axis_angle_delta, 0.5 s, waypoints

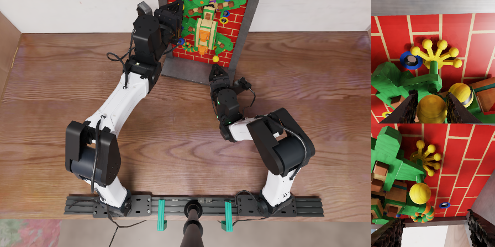R 466 -86 136, 99 12 -12, -11 -11 -99, 56. L 546 43 356, 91 -42 -1, -1 -4 100, 23. Camera 0 21 873, 34 1 -94, 0 -100 -1

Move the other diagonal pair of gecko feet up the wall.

right position: 2.5 0.0 1.3; rotation: 0.23 -0.83 -0.51 2.3
left gripper: 1.2
